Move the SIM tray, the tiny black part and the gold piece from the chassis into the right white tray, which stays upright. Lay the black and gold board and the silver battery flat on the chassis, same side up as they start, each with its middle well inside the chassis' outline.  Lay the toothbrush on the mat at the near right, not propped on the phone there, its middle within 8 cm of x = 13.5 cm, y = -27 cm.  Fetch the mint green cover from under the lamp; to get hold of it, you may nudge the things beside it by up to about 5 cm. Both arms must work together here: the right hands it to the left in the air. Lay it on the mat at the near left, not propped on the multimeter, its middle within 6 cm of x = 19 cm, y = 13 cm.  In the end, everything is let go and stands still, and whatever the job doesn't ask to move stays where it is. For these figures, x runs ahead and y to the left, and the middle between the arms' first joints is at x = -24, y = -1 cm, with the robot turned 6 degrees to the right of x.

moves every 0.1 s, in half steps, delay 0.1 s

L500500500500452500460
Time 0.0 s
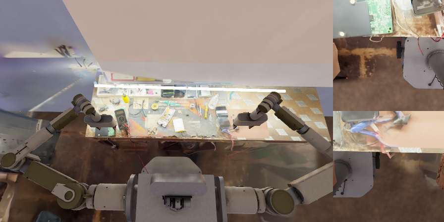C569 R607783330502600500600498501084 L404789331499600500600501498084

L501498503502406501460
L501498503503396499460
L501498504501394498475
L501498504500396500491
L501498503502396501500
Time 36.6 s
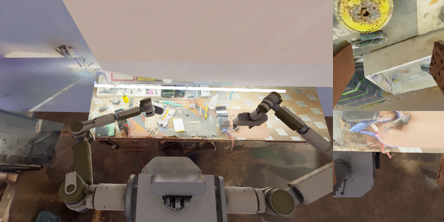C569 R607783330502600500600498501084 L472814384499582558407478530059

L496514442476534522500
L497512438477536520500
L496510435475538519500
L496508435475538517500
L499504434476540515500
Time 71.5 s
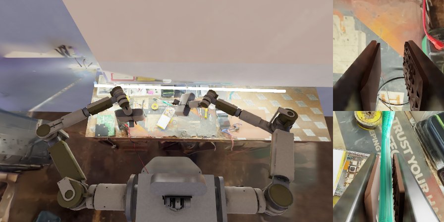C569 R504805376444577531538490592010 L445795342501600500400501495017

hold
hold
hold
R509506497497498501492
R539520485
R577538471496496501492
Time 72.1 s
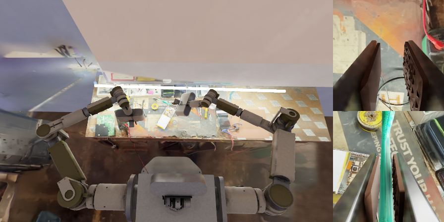C569 R506804375443577530537490593010 L445795342501600500400501495017

R606550455491494501492
R630556438491496503492
R641556424492496504492
R646554416491498501492
R639544411493500502492
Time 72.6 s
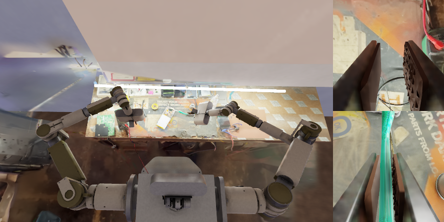C569 R536817360440577522531496595010 L445795342501600500400501495017

R623532414496500501492
R604524423
R580514444
R546508463
R518504485
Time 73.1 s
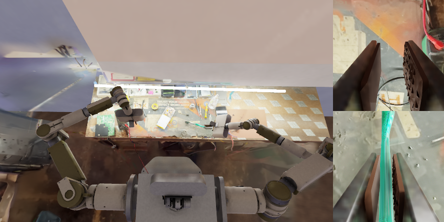C569 R562823342440577520531499595009 L445795342501600500400501495017

R503500497
hold
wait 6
R500502500497500501492
R500504500
R500506500
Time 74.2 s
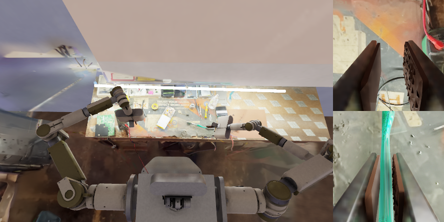C569 R564823341440577520531500595009 L445795342501600500400501495017

R501506498
R501506498
R500504500
R500504500
R500504500
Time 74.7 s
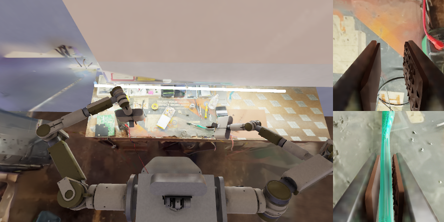C569 R564825340440577520531500595009 L445795342501600500400501495017

hold
R500504500
hold
R500502500
R500500500
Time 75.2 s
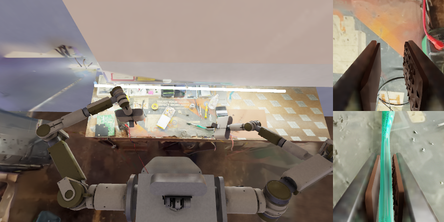C569 R563825340440577520530500595009 L445795342501600500400501495017

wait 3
R500500500500500500514
R500500500500500500514
R500500500500500500506
hold
hold
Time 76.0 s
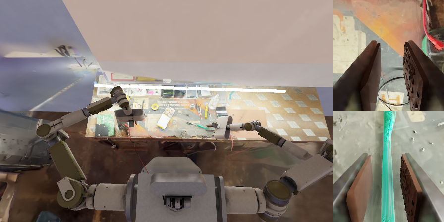C569 R563825340440577520531500595023 L445795342501600500400501495017

hold
R500486500
R500472500
R501454503
R499438502
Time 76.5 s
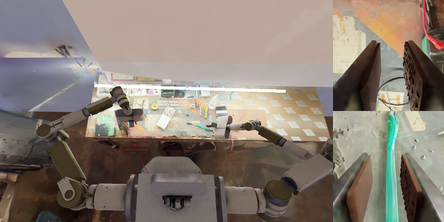C569 R562821340439577519530500595023 L445795342501600500400501495017

R492436525502516501500
R483440545502532501500
R478440547504536499500
R477440549504536499500
R479442550504534499491
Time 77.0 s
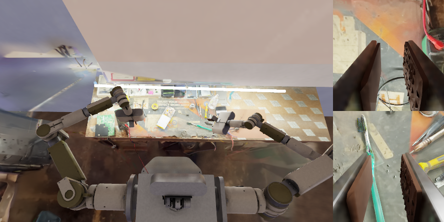C569 R561806348446577534553500585023 L445795342501600500400501495017

R479440552504534499491
R484462528504518501500
R492488506
R500500500
hold
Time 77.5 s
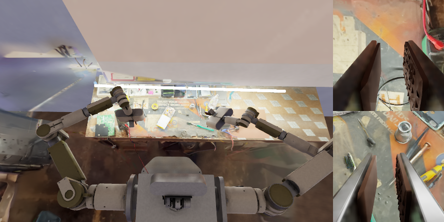C569 R556797356452576544568499574015 L445795342501600500400501495017

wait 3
R499502502
R499510504497504497500
R497520508493510496500
R493524515493512496500
R491530520491514495500
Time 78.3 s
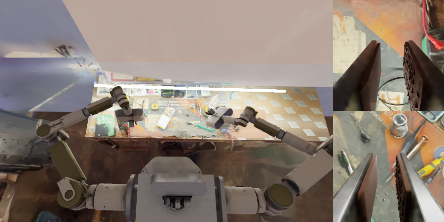C569 R557800357457579544572500570015 L445795342501600500400501495017

R492536525492520493500
R489536528492524493500
R487534534492526493500
R485532539496530492500
R482526541500534494500
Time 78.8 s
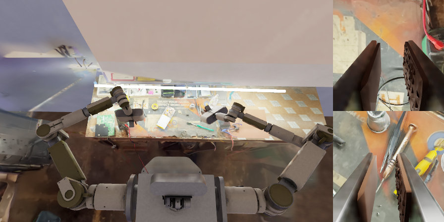C569 R556809366473585546586499551015 L445795342501600500400501495017

R480520540502534494500
R477512543504536495500
R475504544507536498500
R471498543511536499500
R473492537512534502500
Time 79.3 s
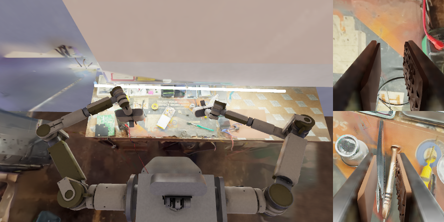C569 R553813377495583555598495518015 L445795342501600500400501495017

R471488530513532504500
R474484529516530503500
R472484522513524504500
R475486517511518504500
R483488513509514503500
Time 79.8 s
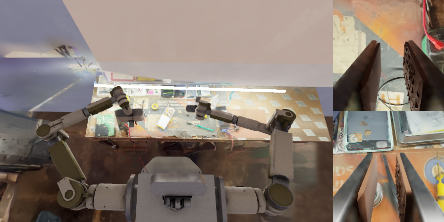C569 R547809385509576565599497489015 L445795342501600500400501495017

R489492507506508502500
R495498503
hold
hold
hold
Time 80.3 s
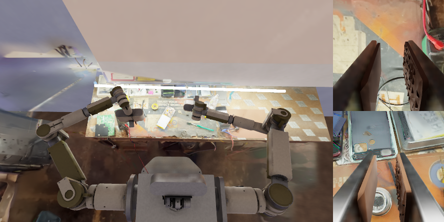C569 R545808387512574567599499484015 L445795342501600500400501495017

hold
R501514515499496502500
R509546549499488502500
R521570570500484500500
R522558556501488498500
R513528523
R503506503
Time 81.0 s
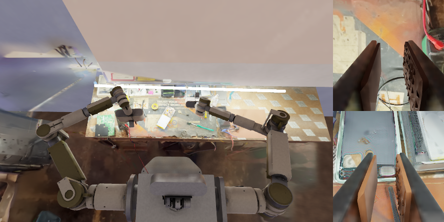C569 R547819398505573568600500493015 L445795342501600500400501495017

hold
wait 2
R503508511
R508520534
R512524540
R506512519
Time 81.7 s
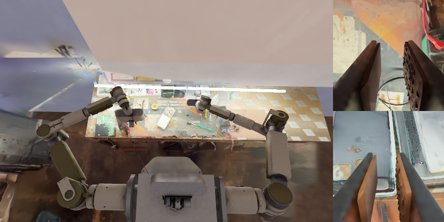C569 R549822403505573568600499493015 L445795342501600500400501495017

hold
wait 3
R502500501
R504500499
R504500499
R504502499
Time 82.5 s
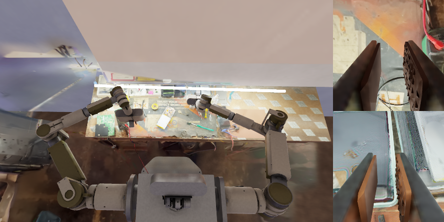C569 R549823405505573568600499493015 L445795342501600500400501495017

R504502499
R504502499
R505502497
R505500497
R506500500
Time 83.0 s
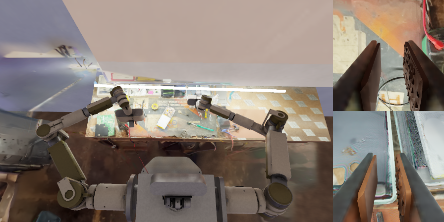C569 R550823404505573568600500494015 L445795342501600500400501495017

R506502500
R502502501
R500504500
R500504500
R500506500
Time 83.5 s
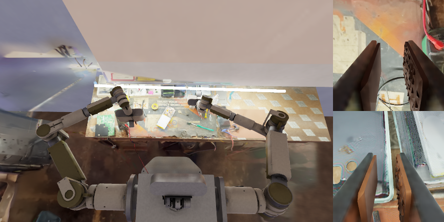C569 R550824404505573568600500493014 L445795342501600500400501495017

R500506500
R500504500
R500504500
R500506500
R500506500
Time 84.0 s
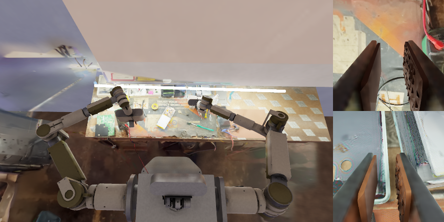C569 R551825404505573568600499493014 L445795342501600500400501495017

R500506500
R500504500
R500504500
R500506500
R500506500
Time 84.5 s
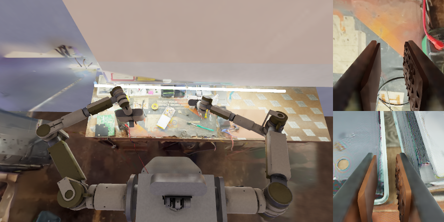C569 R551826405505573568600499493014 L445795342501600500400501495017

R500500500
R500500500
R500500500
R500498500
hold
R503500499500500500486
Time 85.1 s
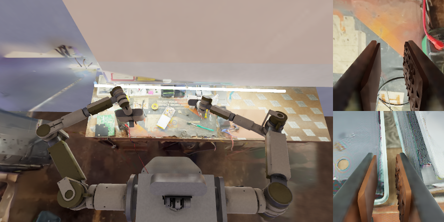C569 R551826405505573568600499493014 L445795342501600500400501495017

R501500498500500500486
hold
hold
hold
R501492492
R499482485
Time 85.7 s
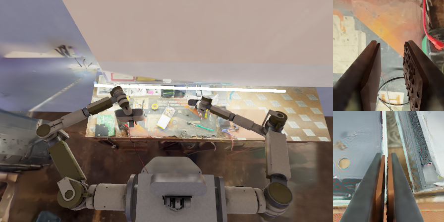C569 R551826404505573568600499493001 L445795342501600500400501495017

R499460466
R499440447
R495434444
R492434442
R495436444
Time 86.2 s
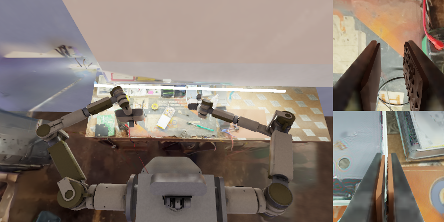C569 R549814391505574568600499494001 L445795342501600500400501495017

R495434444
R497460470
R498488493
R500498500
hold
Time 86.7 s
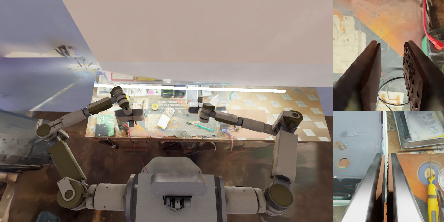C569 R548804383505574568600499494001 L445795342501600500400501495017

hold
R489504488
R454516455499500497500
R413526414497498495500
R383522383497498497500
R369512362
R371496354499500502500
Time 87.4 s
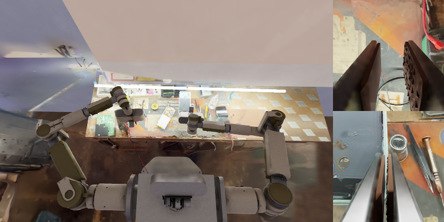C569 R532807364508574567600496492001 L445795342501600500400501495017

R384482360501500504500
R411476386502500507500
R445482429
R476492471
R496498494
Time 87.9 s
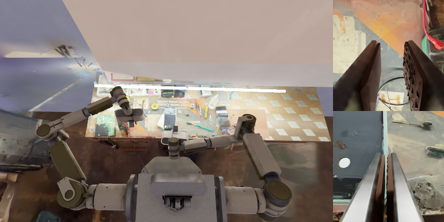C569 R509803336506574567600499492001 L445795342501600500400501495017

hold
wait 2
L512500508
L544500527500504500500
L584500545500508500500
L620498552500510500500
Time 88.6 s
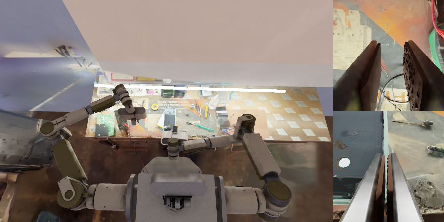C569 R509803336506574567600499492001 L450795346501600500400501496017

L644496548500510500500
L651496533500512500500
L646494519500512500500
L620494506500508500500
L576496500
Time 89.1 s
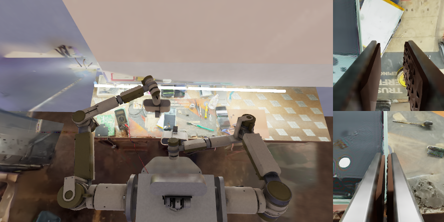C569 R509803336506574567600499492001 L485794356501600500400501505017

L530498499
L507500498
hold
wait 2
L497518501
L493554502500504500500
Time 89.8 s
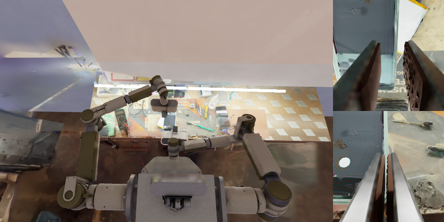C569 R509803336506574567600499492001 L492794356501600500400501506017

L492564499
L495534496
L499508497
hold
hold
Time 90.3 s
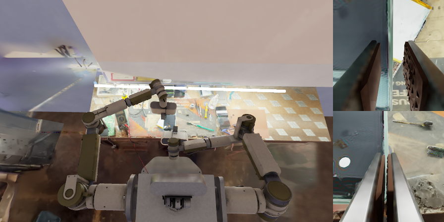C569 R509803336506574567600499492001 L491803355501600500400501508017

hold
L500502500
L502504501
L503504499
hold
L500502500
L500504500
L500506500
L500506500
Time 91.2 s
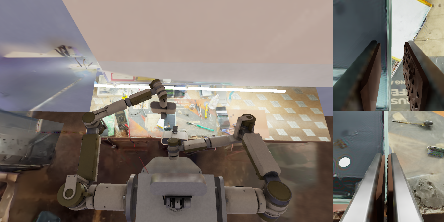C569 R509803336506574567600499492001 L491804356501600500400501508017

L500504500
L500504500
L500506500
L500504500
L500502500500500500483
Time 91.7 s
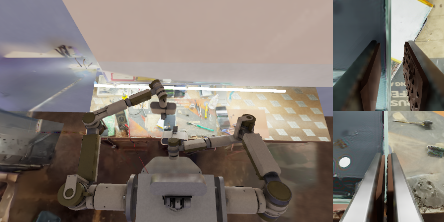C569 R509803335506574567600499492001 L491805356501600500400501507017

L499502502500500500483
hold
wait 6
R500500500500502500514
R500500500500502500514
R498500499500500500505
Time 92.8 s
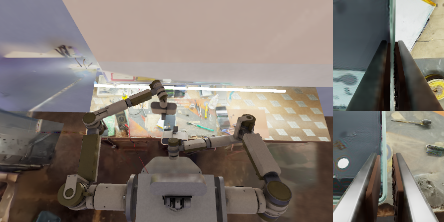C569 R509803335507574567600499491012 L492805356501600500400501508002

hold
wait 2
R499482489
R499466478
R526442485485498501500
R558426496470496503500
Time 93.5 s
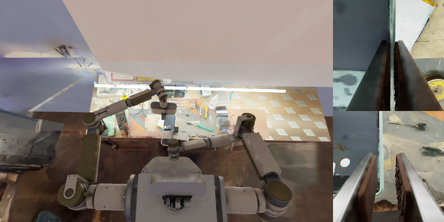C569 R510799332506576565600499491014 L492805356501600500400501508002

R576412512470498503500
R579414509470500503500
R578414511470500503500
R577414511470498503500
R546448509482500503500
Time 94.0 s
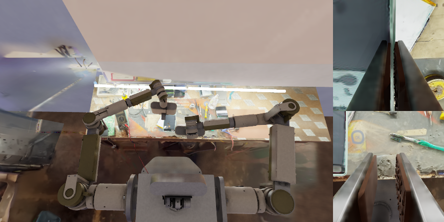C569 R528779331503593538600499495014 L492805356501600500400501508002

R512484508
hold
hold
hold
L496500499500496500499
L484504497500490500499
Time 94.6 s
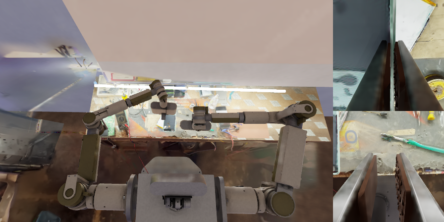C569 R533775333502594534600500494014 L491805356501600500400501507002

L468510496500480500499
L454516493500472500499
L441518489500466500499
L430520483500458500499
L424520481500454500499
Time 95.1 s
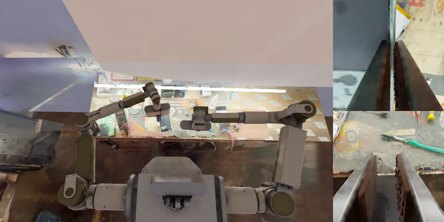C569 R533775333502594534600500494014 L480809354501600500402501482002

L422522476500454500499
L422520470500452500499
L423518466500452500499
L427516465499454502499
L434514465500458500499
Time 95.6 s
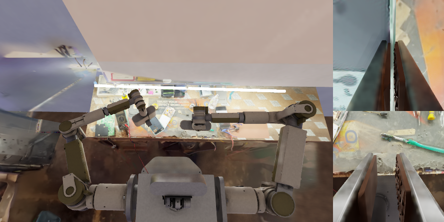C569 R533775333502594533600500494014 L460814346500600501420501440002

L441510468500464500499
L453508472500470500499
L465506480500476500499
L479504487500486500499
L493500496
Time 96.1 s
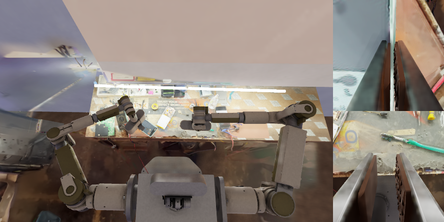C569 R533775333502594533600500494014 L448816339500600501440501420002

hold
hold
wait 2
L500518500
L500552500
L499560497
